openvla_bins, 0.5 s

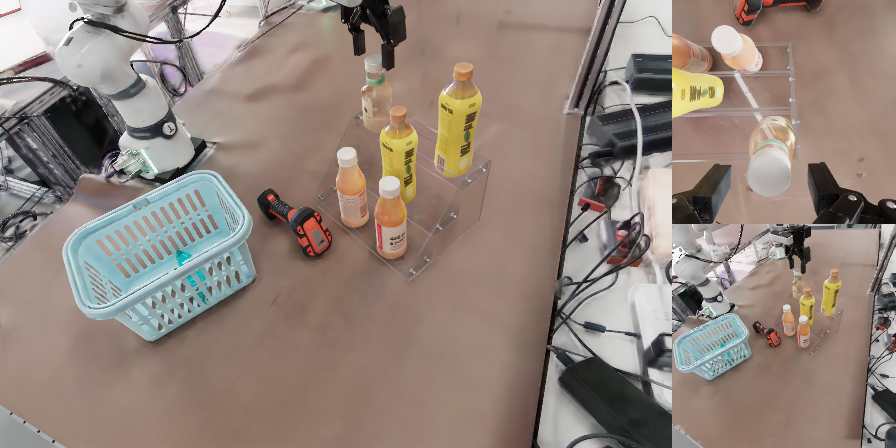R 75 -325 837, 12 64 76, -63 -54 55, 63. Camera 748, -12 -64 -76

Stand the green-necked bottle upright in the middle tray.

128 129 129 128 127 129 27
